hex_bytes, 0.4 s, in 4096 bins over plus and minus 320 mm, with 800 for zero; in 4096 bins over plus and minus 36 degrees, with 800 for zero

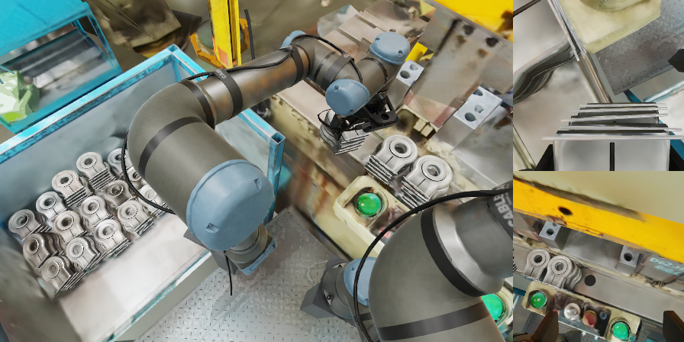R 547 235 127, 23 87 43, 88 0 -47, 88. L 282 736 506, 1 100 -3, -96 0 -29, 85. Camera 1261, 1 89 46, 100 -1 0

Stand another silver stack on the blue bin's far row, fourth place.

8008008008008008000007899657AF8208082F97F0
